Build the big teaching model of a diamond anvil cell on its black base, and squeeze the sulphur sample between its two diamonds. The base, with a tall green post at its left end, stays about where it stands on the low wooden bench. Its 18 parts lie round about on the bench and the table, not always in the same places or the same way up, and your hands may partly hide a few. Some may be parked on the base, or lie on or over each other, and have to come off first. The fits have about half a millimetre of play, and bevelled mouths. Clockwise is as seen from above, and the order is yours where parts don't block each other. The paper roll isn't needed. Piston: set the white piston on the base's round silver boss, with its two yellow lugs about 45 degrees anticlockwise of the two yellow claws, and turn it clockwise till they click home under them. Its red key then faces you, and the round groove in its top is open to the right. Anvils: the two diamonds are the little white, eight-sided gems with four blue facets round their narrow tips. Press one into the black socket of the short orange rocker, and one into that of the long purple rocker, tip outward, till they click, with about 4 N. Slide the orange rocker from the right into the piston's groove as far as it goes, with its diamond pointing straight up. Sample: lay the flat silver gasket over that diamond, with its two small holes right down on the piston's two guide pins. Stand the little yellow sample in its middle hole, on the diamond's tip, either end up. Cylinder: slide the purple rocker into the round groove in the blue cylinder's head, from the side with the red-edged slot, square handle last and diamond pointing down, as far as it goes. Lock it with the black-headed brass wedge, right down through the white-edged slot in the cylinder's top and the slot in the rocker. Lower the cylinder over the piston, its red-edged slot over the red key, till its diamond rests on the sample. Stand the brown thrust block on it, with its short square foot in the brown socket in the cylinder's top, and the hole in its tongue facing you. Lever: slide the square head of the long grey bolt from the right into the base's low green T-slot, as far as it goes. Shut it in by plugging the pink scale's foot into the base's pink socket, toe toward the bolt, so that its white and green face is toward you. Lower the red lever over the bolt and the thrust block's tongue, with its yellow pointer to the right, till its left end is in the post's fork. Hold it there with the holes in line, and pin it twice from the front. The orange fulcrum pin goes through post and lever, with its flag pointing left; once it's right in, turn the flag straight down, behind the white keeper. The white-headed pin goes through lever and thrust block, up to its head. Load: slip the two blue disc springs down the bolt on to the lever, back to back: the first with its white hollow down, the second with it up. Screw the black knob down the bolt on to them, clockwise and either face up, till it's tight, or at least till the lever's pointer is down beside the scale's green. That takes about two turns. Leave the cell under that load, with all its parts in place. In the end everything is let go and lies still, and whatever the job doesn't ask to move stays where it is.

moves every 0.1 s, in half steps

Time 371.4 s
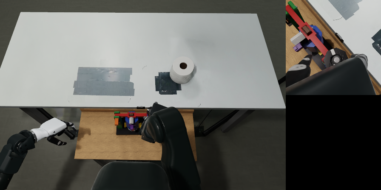C564 R505743344464584542566491575070e515648298 L417741313569561462550497586062e359718246

R514502497498464502500e577500521
R514502497498466502500e589504522
R516504499498468502500
R518504501498466502500
R516504499498464502500e587508510
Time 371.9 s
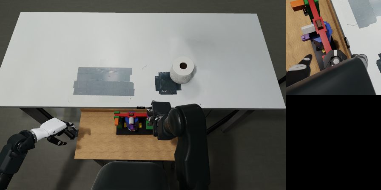C564 R506743344451584524531491595070e531648301 L417741313569561462550497586062e359718246

R514502501498466502500e593512510
R516500505498468502500
R517498511498468502500
R515500511500466502500e576514501
R514504509500466502500e580524500
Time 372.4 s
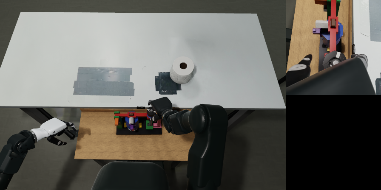C564 R507743344446584507500492600070e546649302 L417741313569561462550497586062e359718246

R516506507498468504500
R516508507498468502500
R512510505500464500500e558532501
R512514503500464500500e562540501
R514510505500484504500
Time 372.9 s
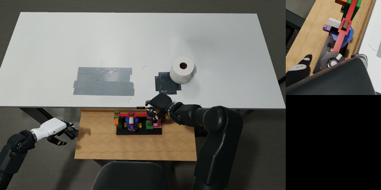C564 R509744345447584488465491593070e559656303 L417741313569561462550497586062e359718246

R516510505
R508506500
hold
hold
hold
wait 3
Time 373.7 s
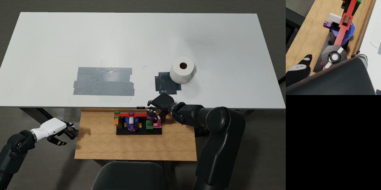C564 R511746345447584488466492594070e561657303 L417741313569561462550497586062e359718246

R494496500500500500460
R490492500500502500460
R492492500500502500473
R494496500500500500484e514506497
R494494502500516500484e520506497
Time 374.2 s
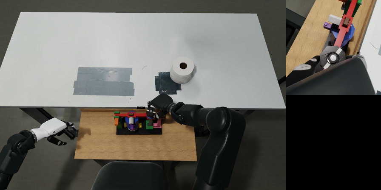C564 R509745345447584488467493594044e562657303 L417741313569561462550497586062e359718246

R498496500500534502484
R500496496498540502490
R498496496500538502490
R494496496502536500490
R490496494502536500490
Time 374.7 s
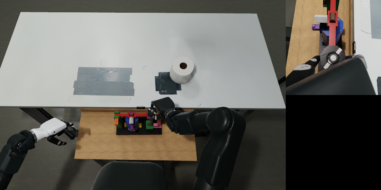C564 R510745344445583507503493600044e561658303 L417741313569561462550497586062e359718246

R488498495500536500490e434482509
R488500495502536500490e418476510
R486498495502534496490
R488500495502532496490
R488498497502534496490
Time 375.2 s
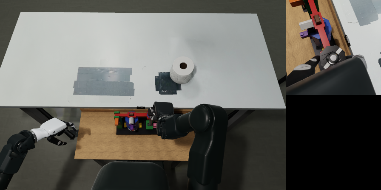C564 R509746344451583526538493592044e547655305 L417741313569561462550497586062e359718246

R488498499500534498490e416484498
R486496499500534498490e412482494
R486494501502534496490
R486494499502534496490
R486496499502536498490e413490484
